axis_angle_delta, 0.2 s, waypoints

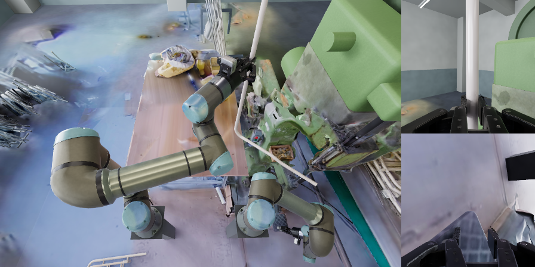R 16 -674 -619, 26 65 -71, 27 66 71, 40. L 438 -196 718, 75 -66 1, -66 -75 2, 17. Camera -132 -12 1122, 54 0 -84, -1 -100 -1

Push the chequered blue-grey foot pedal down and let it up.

right position: -0.2 0.0 0.8; rotation: -0.93 -0.21 -0.29 0.1; gripper: 4.0
left position: 0.0 0.0 0.0; rotation: 0.28 0.04 -0.96 0.1; gripper: 0.0
